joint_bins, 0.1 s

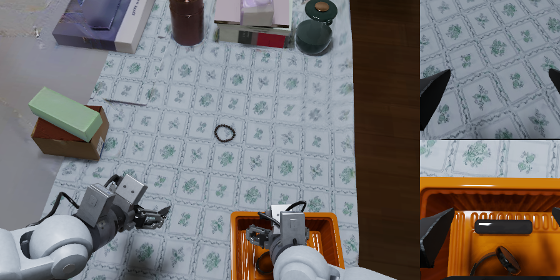R joints -21 46 -53 117 95 -16 67, 424 -89 75, 56 8 -83, 15 -99 0, 97. L joints 0 -10 68 -130 -81 15 -30, 419 199 173, 64 -30 -71, -43 -91 0, 98. Camera 92 20 1015, 50 7 -86, 14 -99 0

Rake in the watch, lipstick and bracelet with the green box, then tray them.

132 134 132 118 126 119 118 255 128 128 128 128 128 128 128 255
